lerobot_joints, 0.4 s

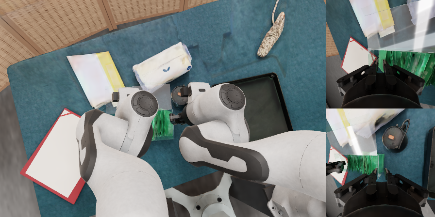R joints 46 6 -7 -146 44 162 -33, 392 57 118, 7 32 -95, -24 -91 -32, 24. L joints -32 5 29 -147 37 151 -67, 451 262 103, 8 33 -94, -23 -91 -34, 15. Camera 284 155 1022, 19 -6 -98, -32 -95 0
{"right_j1.pos": 45.7, "right_j2.pos": 5.5, "right_j3.pos": -7.3, "right_j4.pos": -146.1, "right_j5.pos": 44.1, "right_j6.pos": 161.6, "right_j7.pos": -32.6, "right_grip.pos": 28, "left_j1.pos": -32.2, "left_j2.pos": 5.2, "left_j3.pos": 29.2, "left_j4.pos": -147.5, "left_j5.pos": 37.0, "left_j6.pos": 150.6, "left_j7.pos": -67.1, "left_grip.pos": 18}

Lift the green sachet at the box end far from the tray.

{"right_j1.pos": 45.8, "right_j2.pos": 7.4, "right_j3.pos": -6.8, "right_j4.pos": -144.4, "right_j5.pos": 46.3, "right_j6.pos": 162.5, "right_j7.pos": -34.6, "right_grip.pos": 28, "left_j1.pos": -32.2, "left_j2.pos": 5.2, "left_j3.pos": 29.1, "left_j4.pos": -147.5, "left_j5.pos": 37.0, "left_j6.pos": 150.6, "left_j7.pos": -67.1, "left_grip.pos": 18}
